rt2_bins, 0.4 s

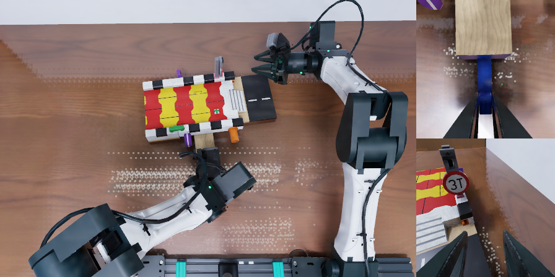R 550 -90 85, 23 91 -34, 97 -24 0, 40. L 232 46 23, 47 5 -88, 11 -99 0, 16. Camera 54 30 794, 35 2 -93, 0 -100 -2

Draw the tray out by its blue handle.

0 128 128 128 128 128 128 144 115 126 128 128 129 128 215
